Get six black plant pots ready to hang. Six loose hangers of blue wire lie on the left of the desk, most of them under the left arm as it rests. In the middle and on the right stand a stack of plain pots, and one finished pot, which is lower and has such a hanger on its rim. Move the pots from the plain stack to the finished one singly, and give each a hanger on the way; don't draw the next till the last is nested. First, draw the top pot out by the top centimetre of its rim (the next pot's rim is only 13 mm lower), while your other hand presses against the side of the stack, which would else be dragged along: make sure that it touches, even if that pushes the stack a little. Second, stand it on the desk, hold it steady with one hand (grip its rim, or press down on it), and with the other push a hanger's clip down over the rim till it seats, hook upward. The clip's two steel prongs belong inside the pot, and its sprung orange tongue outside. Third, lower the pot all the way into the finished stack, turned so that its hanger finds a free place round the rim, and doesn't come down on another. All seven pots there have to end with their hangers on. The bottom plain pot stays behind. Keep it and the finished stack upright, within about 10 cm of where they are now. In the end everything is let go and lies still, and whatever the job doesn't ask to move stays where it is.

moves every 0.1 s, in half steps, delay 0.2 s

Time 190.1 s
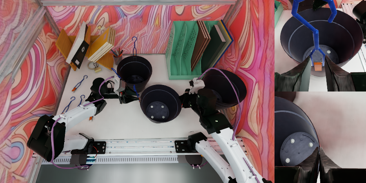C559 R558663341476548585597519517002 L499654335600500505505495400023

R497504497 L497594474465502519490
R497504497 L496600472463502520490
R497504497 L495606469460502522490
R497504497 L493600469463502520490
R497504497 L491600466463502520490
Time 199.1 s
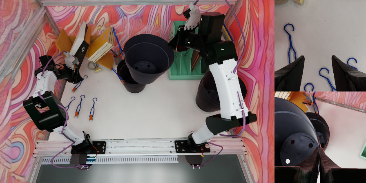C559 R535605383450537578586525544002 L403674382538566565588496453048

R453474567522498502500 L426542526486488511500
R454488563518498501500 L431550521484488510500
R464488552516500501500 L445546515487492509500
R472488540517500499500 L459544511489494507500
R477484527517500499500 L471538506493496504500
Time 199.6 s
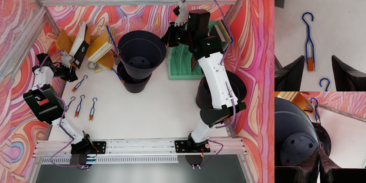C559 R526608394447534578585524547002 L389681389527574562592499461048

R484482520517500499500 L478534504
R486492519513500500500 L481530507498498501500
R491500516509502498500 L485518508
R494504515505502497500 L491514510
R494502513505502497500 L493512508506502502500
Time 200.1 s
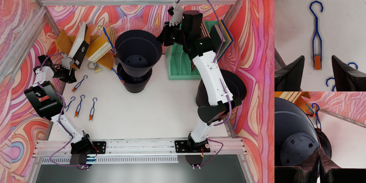C559 R523609397446531578584522549002 L385688389524578558593499463048

R492502512505502497500 L495514509506502502500
R494506513 L498520508
R492510512 L499528502
R494512513 L502534499
R495500509507502498500 L506532495
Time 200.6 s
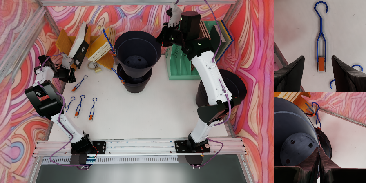C559 R522611397446532578584522550002 L384688391522577560593502464048

R498488506508502500500 L506530493
R498480506510502501500 L506524493
R499482504508502500500 L506522493
R499482502508502500500 L507522492
R499482502508502500500 L507524492
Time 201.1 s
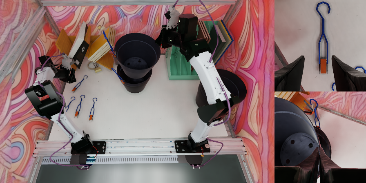C559 R522614398446533578584522549002 L383690391522577560593502464048

R499482502508502500500 L507522492
R499482502506502500500 L507522492
R499482502506502500500 L507524492
R499482502506502500500 L507524492
R499482502506502500500 L507524492
R499482502506502500500 L507522492
R499482502506502500500 L507522492
R499482502506502500500 L507520492
R499482502506502500500 L506514493
R500484500506500500500 L506514493
R501488502 L508514494
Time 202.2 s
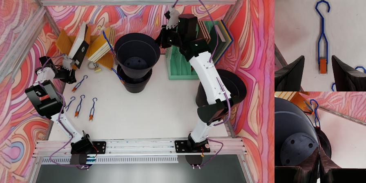C559 R521613398446532578584521549002 L383691391522577560593502463048

R501492502 L508514494
R501492502 L508512494
R501492502 L507512496
R501492502 L507512496
R501492502 L507512496
R501492502 L507512496
R501494502 L507512496
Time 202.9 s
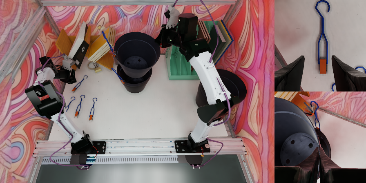C559 R521612398446531578584520550002 L383691391522577560593502463048

L507510496
L506506495
L504502499
hold
L504498501
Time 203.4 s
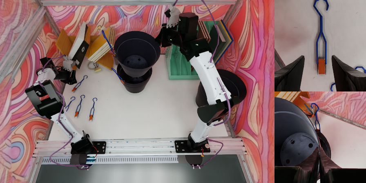C559 R521611398446530579584520550002 L384693390522578559593501463048

L504498501
R497516503498500499500 L504498501503502497510
R496530507496502499500 L504498501503502497510
R492554512492502498500 L506498502501502496507
R491580516487502494500 L506496502
R487602515483500493500 L506506500
R485608514483500493500 L509516498
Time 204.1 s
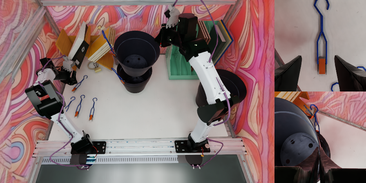C559 R521615400447531579585520549002 L383693390522578559593501463058

R488592513487500494500 L509518498
R488594513487500494500 L509522498503500497500
R487594515489500495500 L506522500
R490580512491498495500 L506516502
R490588512490498493500 L505516504
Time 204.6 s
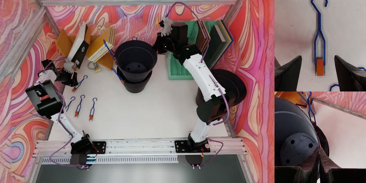C559 R519630403449538577586520547002 L384698389523578558593500463058

R488592511488498492500 L502518507
R489596509488500492500 L502524507
R489596507487500494500 L503526505
R493578504489500495500 L504518507
R493566502491500495500 L502512507
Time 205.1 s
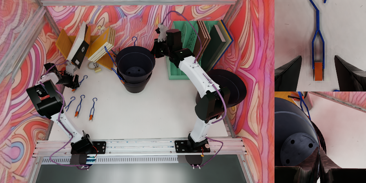C559 R518643406450544575586520546001 L384703388522578559593501463058

R496554501493500496500 L502508507
R495552496493498496500 L505508506
R495556494491498495500 L505510504
R497556495489498495500 L505508504
R499556496489500495500 L505506504
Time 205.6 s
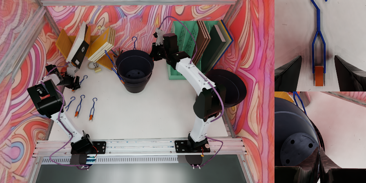C559 R517649408450545574587520546001 L384706388522577559593502463058

R500552494489500495500 L505502504
R500550494491500495500 L506506500499500496500
R500548492491500495500 L507512496
R500548492491500495500 L508516494497498495500
R500544492490500497500 L508516494
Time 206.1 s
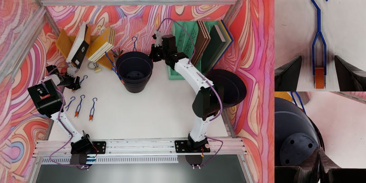C559 R516652408450547573586520546002 L384707389522577560593502463058

R502540492490500497500 L508514494495498496500
R503538490490500497500 L508514494495498496500
R503538490491500495500 L506516493495498496500
R503538490491500495500 L507516492495498496500
R503536490491500495500 L508514494495498496500
R503536490490500497500 L508514494494498498500
R503536490490500497500 L509516492494498498500
R503536490490500497500 L507516492494498498500
R503536490491500495500 L507516492495498496500
R503536490491500495500 L507516492494498498500
R503534490493500496500 L507516492494498498500
R503530490492500498500 L507516492494498498500
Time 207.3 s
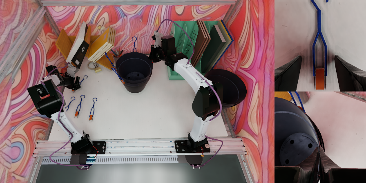C559 R516654408450548572586520546002 L384707389523576561593502463058

R503528490492500498500 L507516492494498498500
R502522492494500498500 L507516492494498498500
R502520492 L507516492494498498500
R502520492 L507516492492498498500
R502520492 L507516492494498498500
R502520492 L507514492494498498500
R502520492 L507516492494498498500
R502518492 L507516492492498498500
R502514494 L507516492494498498500
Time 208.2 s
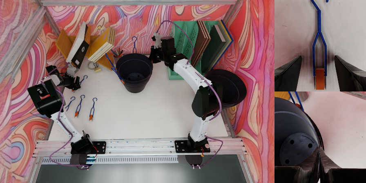C559 R516656408451549572587520546002 L384707389523576561593502463058

R502512492 L507516492494498498500
R502510494 L507516492492498498500
R502508494 L507516492492498498500
R502508494 L507514492494498498500
R502508494497498497524 L506510495496498499460
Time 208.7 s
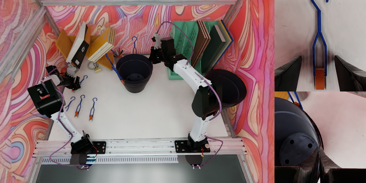C559 R516657408451549572587520545002 L384707389523576561593502463058

R502506494497500497524 L503506497498500499460
R502508494497500497520 L501504498498500499460
R502506494 L499504498498500501477
R502508494 L499504498498500501478
R502506494 L499504498498500501478
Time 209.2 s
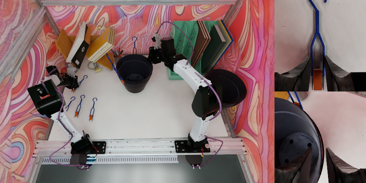C559 R516657408451549572587520545024 L384707389523576561593501463023

R500506494
R500506494
R500508494
R500506494
R500506494
R500508492
R500506494
R500506494
R500506494
R500506494
R500506494
R500506494
R500506494
R502506494
R502506494
R501504496
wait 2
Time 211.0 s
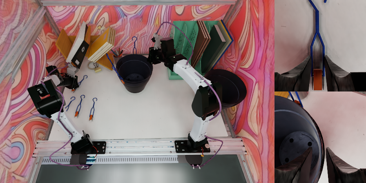C559 R516657408451550571587521545024 L384707389523576561593501463023

hold
R503480497498498499512 L501480498
R504458495498500499512 L503458497500500500490
R520432487496504499509 L522442482498496499490
R536408484500508500500 L544426465498492501490
R556416473498512499500 L565426450498486501490
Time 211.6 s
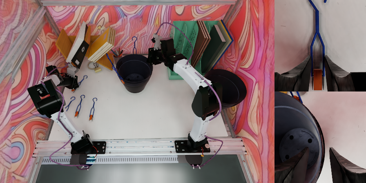C559 R516656406452553570587521545036 L385707389524577560593500463023

R572426461496516501500 L581426445500484500490
R587422459498520501500 L585432454504482501490
R596418458501524504500 L578446461506480500490
R595428455501524504500 L569456464508476500490
R594444451499526504500 L567458466508476500490
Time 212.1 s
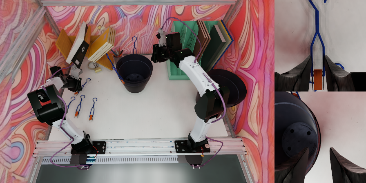C559 R526646401457556571590520538036 L398701376519581556595500467023

R572466461497520503500 L546458485512480502490
R572476461497520503500 L545456488515480500490
R577480460497520503500 L544460486515478500490
R589478453497524503500 L556466475513478500490
R574472462499520504500 L546464485515482500490
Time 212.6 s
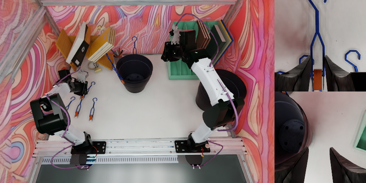C559 R539640394465557574594521529036 L408700368514582555597500476023

R572466461501522504500 L543464490517482499490
R573472459501520504500 L538466491517480499490
R586482450499524504500 L547472481516480496490
R572484461499520504500 L541470489516484496490
R569480458501520502500 L538468492516482496490
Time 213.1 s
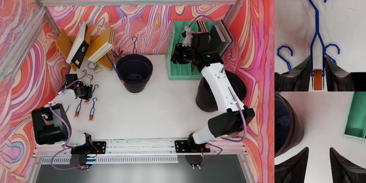C559 R553637387474558577596521517036 L418700361509583555598502481023

R567480457501520502500 L535472494516482496490
R582486449499524502500 L544476486516482496490
R568486460499520502500 L534476489516484494490
R567484457501520502500 L531476495516484494490
R568486455501520502500 L528476496519482493490
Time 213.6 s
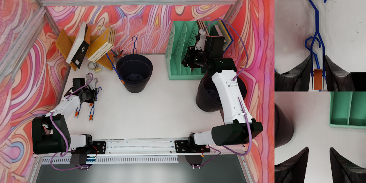C559 R567634379484557580598521505036 L426700355506582556599502486023

R580492449499524502500 L536482490517484493490
R563490458501520502500 L531480495517486493490
R561488458502518501500 L527480502517486493490
R561490456502518501500 L524484503519486493490
R578492450502522501500 L530490498517486493490
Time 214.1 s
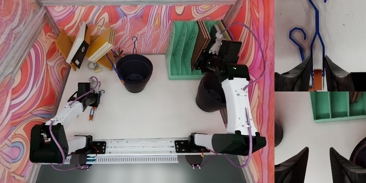C559 R579632372494556582597521492036 L430701351505582558599501490023

R558492459502516501500 L525486501517488493490
R554490458502514499500 L520484510517488493490
R555492456502514499500 L514488515519488493490
R572496448502520499500 L517496511519490493490
R556496458502516499500 L515492513517492493490
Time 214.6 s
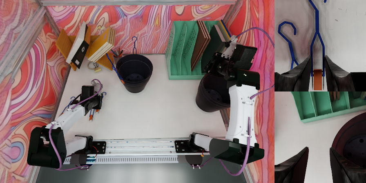C559 R592631365506556583596520479036 L434703348503581558600501493023

R552492459504516499500 L513488519517492493490
R554492460504516499500 L509490519515492492490
R571494452505522497500 L509496517514492494490
R556494460502516499500 L509496517514494494490
R551494461505514497500 L510496516512494493490
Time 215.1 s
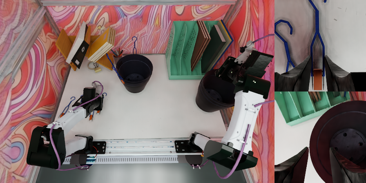C559 R606630356521554581591519464036 L435706347502580560600501494023

R555496462505516497500 L509498513510494495490
R571496452506522495500 L507500511508494494490
R555492464506516495500 L508498509508496494490
R554492466507516496500 L507498506506496493526
R558494465508516494500 L507498504506496495526
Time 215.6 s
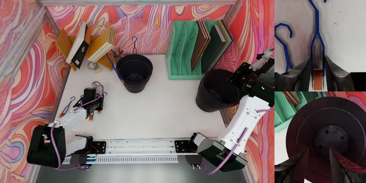C559 R619631347534554577585518450036 L435706349502578562600501495023

R573496457508522494500 L507496504506496495524
R557492469509516492500 L507494506506496493500
R556496473511516493500 L508490509508496494500
R559504472511516493500 L508490509508496494500
R562506468511518493500 L508490509508496494500
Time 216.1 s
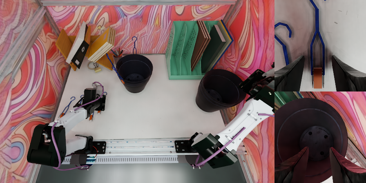C559 R630632339545553572577518439036 L435707348502579562600501495048

R559520472508518494500 L508470509508496494500
R549532481508514494500 L507448506508496494500
R531540493508508494500 L522422504508500494500
R516540501508504494500 L538398507513504491500
R508514507509500492500 L538408513513504491500
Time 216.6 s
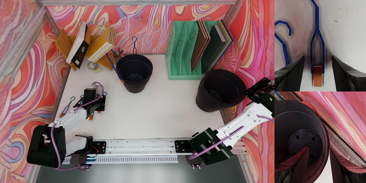C559 R639642333553554566568519429036 L435706347502579561600501495048

R508490509509500490500 L550422507513508491500
R510476507509500490500 L559440497509512490500
R508476507509500492500 L571440494509514490500
R507480504508502494500 L581432501514516488500
R505482506508500494500 L586428505519516485500
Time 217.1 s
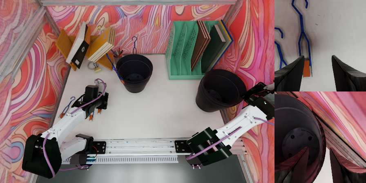C559 R640646333553553566568519429036 L445695346511577563599499484048

R505482504508500494500 L593432505519518485500
R505484504507502496500 L569442508517510486500
R505486504506500495500 L571440513519510485460
R505486506506500495500 L577438515520510483460
R505486504506500495500 L596438514522516482470
